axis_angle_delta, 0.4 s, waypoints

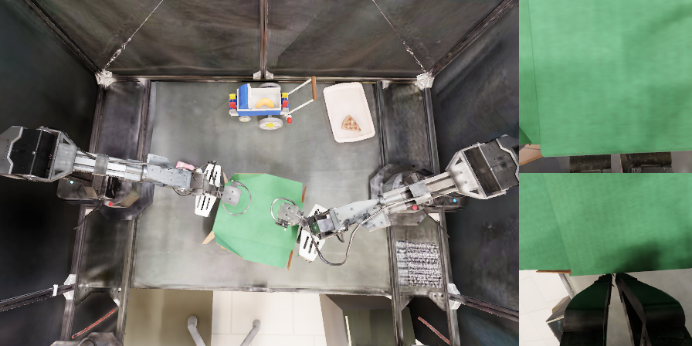R -157 -117 122, -24 28 -93, 87 -37 -34, 0. L -22 126 64, -6 -33 -94, -98 22 -1, 0. Camera -144 -1 987, 21 1 -98, 2 -100 -1

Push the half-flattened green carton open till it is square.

right position: -2.1 4.7 0.6; rotation: 0.19 0.11 -0.98 13.0
left position: 3.5 0.0 0.1; rotation: -0.03 0.11 -0.99 13.1
